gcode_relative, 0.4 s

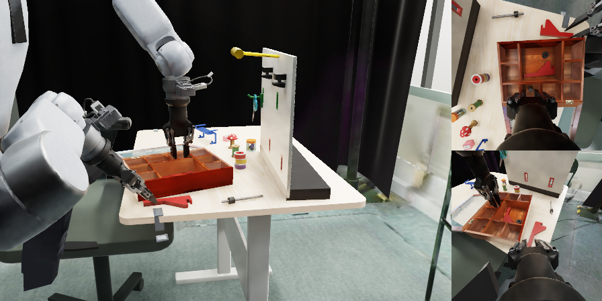R 306 146 17, 57 30 -76, 47 -88 0, 29. L 386 364 31, 1 0 -100, -96 -28 -1, 27. Camera 350 -734 406, 15 94 -30, 99 -15 0

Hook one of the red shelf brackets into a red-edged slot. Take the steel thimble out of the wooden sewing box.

T1 G91 G1 X-0.1 Y-0.3 Z0.2 A0.1 B-0.3 C-0.1 S0.0
T2 G91 G1 X-0.6 Y-0.3 Z-0.8 A-0.1 B0.0 C0.1 S3.0
